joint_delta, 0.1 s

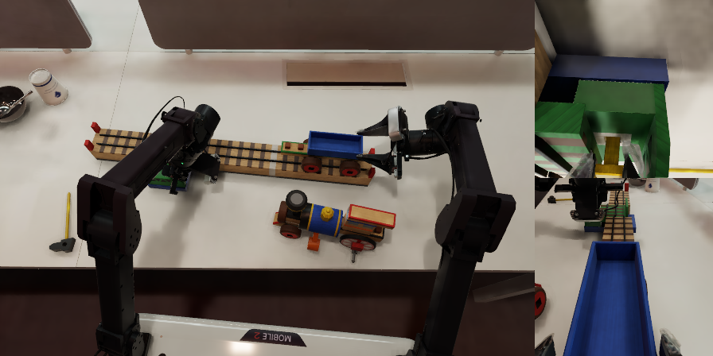R joints -5 141 128 -89 -75 -105, 470 -179 150, 3 97 -26, 100 -3 1, 59. L joints -14 121 101 -71 -30 76, 413 286 62, 6 48 -88, -100 4 -4, 18. Camera 15 5 878, 43 4 -90, 8 -100 0

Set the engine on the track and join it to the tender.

R500500500500500500501 L499494496502499500482
